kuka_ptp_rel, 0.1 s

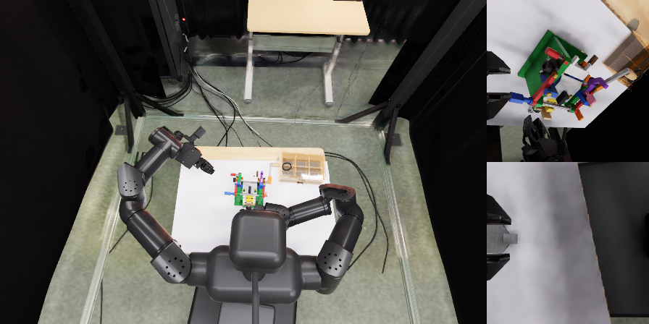R joints -69 -32 109 -136 28 30 80, 220 -24 52, 1 1 -100, 20 98 1, 29. L joints -92 48 -105 -75 69 48 -76, 460 198 192, -31 -74 -60, -72 -24 65, 20. Camera -88 36 1337, 46 1 -89, 3 -100 1

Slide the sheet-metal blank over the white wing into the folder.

R: PTP_REL {A1 0.39, A2 0.13, A3 0.50, A4 0.65, A5 0.35, A6 -0.23, A7 -0.52}
R: GRIP(30.3)
L: GRIP(18.9)
